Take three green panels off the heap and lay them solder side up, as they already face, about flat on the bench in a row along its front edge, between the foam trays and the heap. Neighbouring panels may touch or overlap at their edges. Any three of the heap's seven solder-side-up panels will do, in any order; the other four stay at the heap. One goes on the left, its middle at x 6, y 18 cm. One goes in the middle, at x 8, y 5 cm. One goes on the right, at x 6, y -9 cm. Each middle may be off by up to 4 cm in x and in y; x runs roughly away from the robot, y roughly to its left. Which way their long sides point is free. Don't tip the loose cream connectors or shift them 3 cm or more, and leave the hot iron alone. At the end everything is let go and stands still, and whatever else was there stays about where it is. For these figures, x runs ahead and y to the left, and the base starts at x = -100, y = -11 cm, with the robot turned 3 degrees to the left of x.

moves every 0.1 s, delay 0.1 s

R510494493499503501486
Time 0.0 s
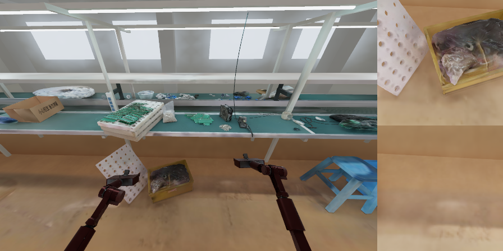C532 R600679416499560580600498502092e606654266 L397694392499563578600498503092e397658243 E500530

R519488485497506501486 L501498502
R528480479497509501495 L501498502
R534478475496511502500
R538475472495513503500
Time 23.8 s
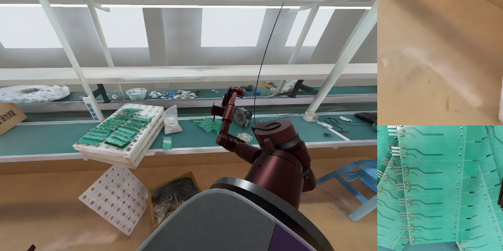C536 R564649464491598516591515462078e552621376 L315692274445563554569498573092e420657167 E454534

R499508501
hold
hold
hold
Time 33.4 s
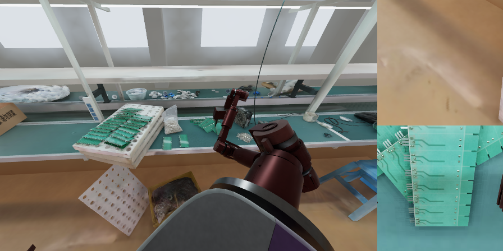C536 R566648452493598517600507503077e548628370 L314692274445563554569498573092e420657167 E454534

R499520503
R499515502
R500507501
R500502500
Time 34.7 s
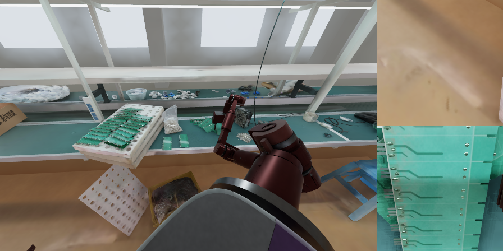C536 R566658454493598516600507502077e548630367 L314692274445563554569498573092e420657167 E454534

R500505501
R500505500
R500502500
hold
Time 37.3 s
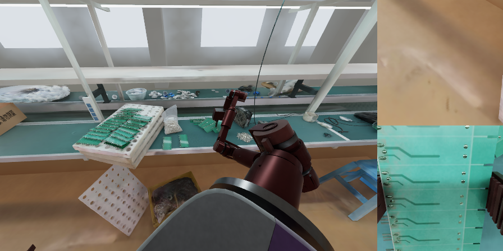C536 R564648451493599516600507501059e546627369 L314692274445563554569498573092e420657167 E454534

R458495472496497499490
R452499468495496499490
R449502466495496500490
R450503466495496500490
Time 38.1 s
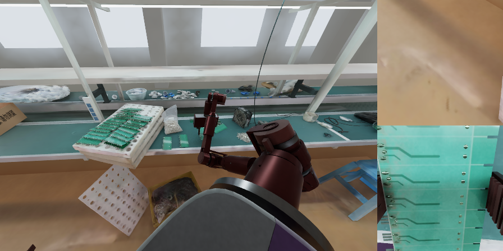C536 R526650425493600503599506511059e524632354 L314692274445563554569498573092e420657167 E454534

R495528496
R499521499e492504486
R501514500e490500490
R499507499500500500520
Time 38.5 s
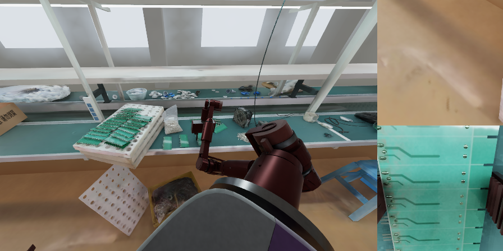C536 R524660423494600502599506511059e522635348 L314692274445563554569498573092e420657167 E454534

R500502499500500500520
R500500500500500500507
hold
hold
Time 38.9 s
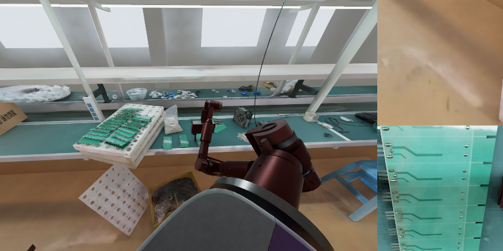C536 R523661423493600502599506511078e520635347 L314692274445563554569498573092e420657167 E454534

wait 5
R500491500
R500483500
R500473500502500500500
R500465499504500500500e487487508
R501459495511501499500e482492494
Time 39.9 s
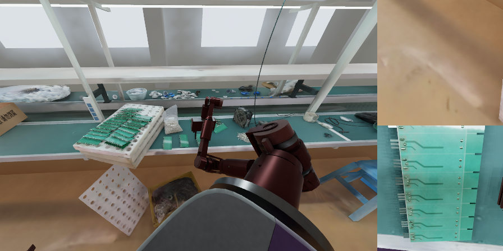C536 R524652423494600503599506511078e519633348 L314692274445563554569498573092e420657167 E454534

R499457490518501499500
R500462488520501500500
R501468489519501500500
R500475491516500499500e488506475
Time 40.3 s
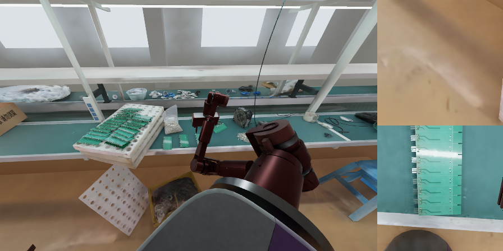C536 R525635419495596529599502510078e514633343 L314692274445563554569498573092e420657167 E454534

R500480492513500499500e487503476
R499490495507500500500
R499498498
hold
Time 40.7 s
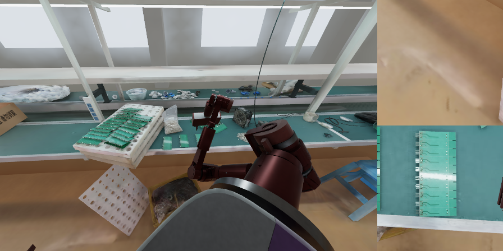C536 R525628417495590543599500511078e511634336 L314692274445563554569498573092e420657167 E454534

hold
hold
hold
hold
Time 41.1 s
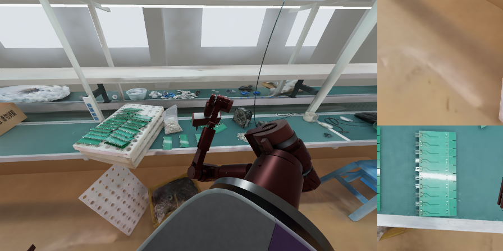C536 R525628417495590543599500511078e511634336 L314692274445563554569498573092e420657167 E454534

hold
hold
hold
hold
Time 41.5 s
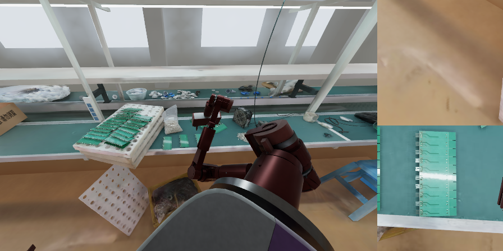C536 R525628417495590543599500511078e511634336 L314692274445563554569498573092e420657167 E454534

hold
hold
hold
hold
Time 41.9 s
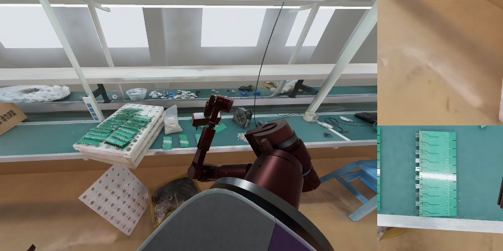C536 R525628417495590543599500511078e511634336 L314692274445563554569498573092e420657167 E454534

done
